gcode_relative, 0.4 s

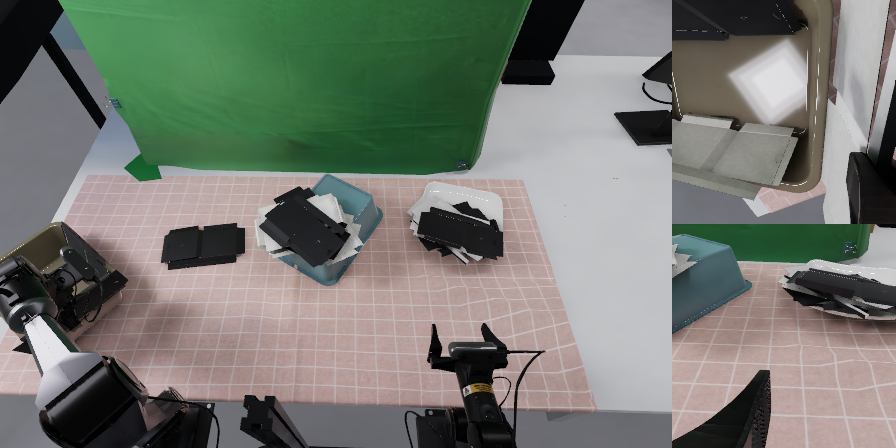R 174 -294 147, 95 1 -30, 2 -100 4, 100. L 185 513 199, 18 25 -95, -59 -74 -31, 2. Camera -101 -39 941, 56 1 -83, 2 -100 0

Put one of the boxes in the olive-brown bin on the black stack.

T2 G91 G1 X-1.9 Y-1.1 Z9.3 A0.3 B-0.9 C0.0 S0.0
